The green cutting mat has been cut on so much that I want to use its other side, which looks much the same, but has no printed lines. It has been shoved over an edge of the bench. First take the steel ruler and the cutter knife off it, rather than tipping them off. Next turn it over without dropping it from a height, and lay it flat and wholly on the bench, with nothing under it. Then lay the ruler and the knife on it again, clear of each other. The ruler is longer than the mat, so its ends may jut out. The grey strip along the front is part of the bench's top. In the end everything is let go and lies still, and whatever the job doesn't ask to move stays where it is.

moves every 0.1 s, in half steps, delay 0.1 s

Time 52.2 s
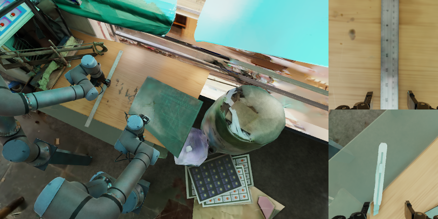C572 R463807311494600499457498590054 L390814399500600500405500530054

R666488586505460519500
R684492583508458521500
R701494576512456522500
R713498567514454523500
R722502554518454522500
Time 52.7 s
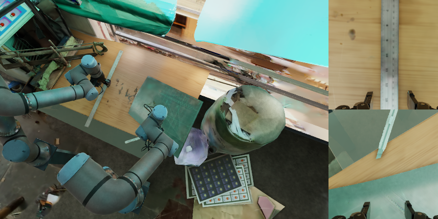C572 R489806324484599501439490579054 L390814399500600500405500530054

R728504540522456519500
R728508525524458518500
R725512512525460516500
R717514497526462514500
R705516486526466512500
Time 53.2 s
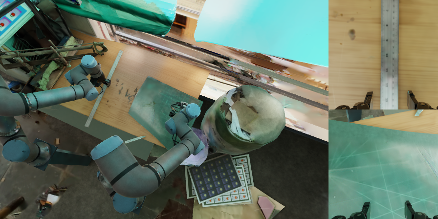C572 R523806329474596507425475561054 L390814399500600500405500530054

R689518478525468510500
R667518474523472508500
R644516472521476507500
R614514476516482506500
R582512480513488503500
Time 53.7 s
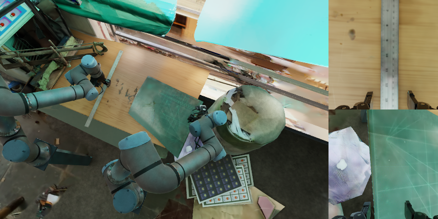C572 R549808326468594515418465546054 L390814399500600500405500530054

R552510486509492502500
R529508492504496501500
R514506496
R506506498
R502504499
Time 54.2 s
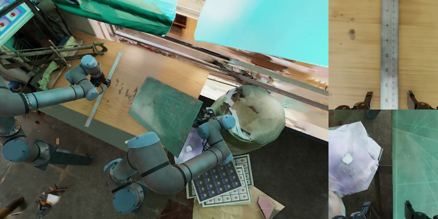C572 R556809324467593517417463542054 L390814399500600500405500530054

R500504500
hold
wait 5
R496502501504500507500
R496504501508500514500
R493508504514500529500
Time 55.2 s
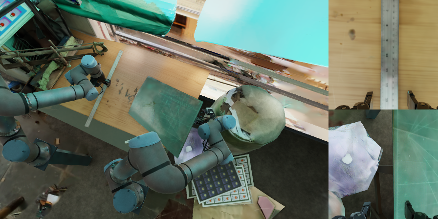C572 R555809324466592517417462542054 L390814399500600500405500530054

R493512504521500540500
R489514505526500549495
R489516505527500555495
R489516505530500556493
R489516507530500558490
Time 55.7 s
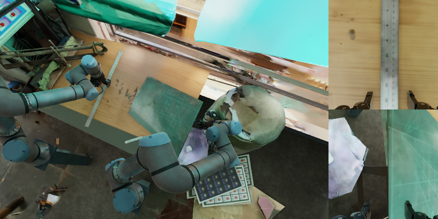C572 R553812325445579527429439535050 L390814399500600500405500530054

R489516507530502558495
R489516507530502558500
R491516506530502558500
R491516505530502558500
R489514507527502553492
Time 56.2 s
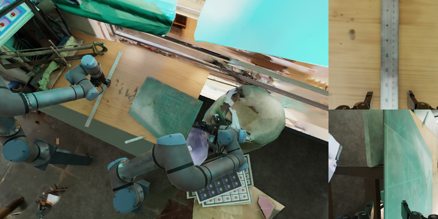C572 R552814326425554537452416524045 L390814399500600500405500530054

R486512508523500546492
R484508509518500537492
R486506508514500527490
R486504508510500520492
R488502508508502514494
